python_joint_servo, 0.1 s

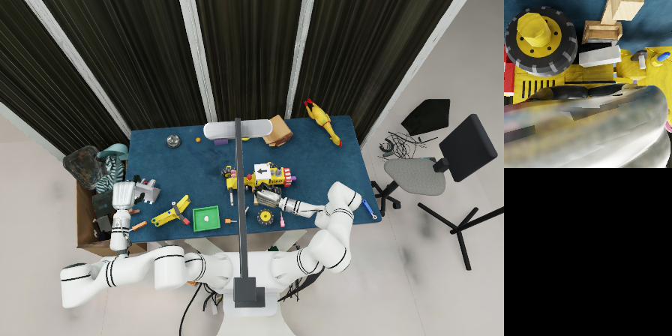R joints 52 -96 -16 -70 -100 73 -81, 394 -77 95, 83 7 -55, -5 100 6, 0, tips -3 96 109, -19 100 141, -18 82 83, -33 77 73, -53 77 67. L joints 6 -61 -21 -97 95 75 2, 355 431 241, 58 -34 -74, 81 12 58, 45, tips -3 86 143, 13 126 161, 19 77 104, 39 77 99, 54 76 80. Camera -154 7 1356, 45 -3 -89, -6 -100 0
right.servo_j([0.905, -1.669, -0.273, -1.226, -1.744, 1.279, -1.410])
right.gripper.move(0.000)
right.move_thumb(-0.003, 0.096, 0.109)
right.move_index(-0.019, 0.100, 0.141)
right.move_middle(-0.018, 0.082, 0.083)
right.move_ring(-0.033, 0.077, 0.073)
right.move_little(-0.053, 0.077, 0.067)
left.servo_j([0.103, -1.060, -0.359, -1.691, 1.662, 1.301, 0.040])
left.gripper.move(0.045)
left.move_thumb(-0.003, 0.086, 0.143)
left.move_index(0.013, 0.126, 0.161)
left.move_middle(0.019, 0.077, 0.104)
left.move_ring(0.039, 0.077, 0.099)
left.move_little(0.054, 0.076, 0.080)

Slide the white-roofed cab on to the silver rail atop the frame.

right.servo_j([0.911, -1.673, -0.271, -1.209, -1.742, 1.275, -1.395])
left.gripper.move(0.050)
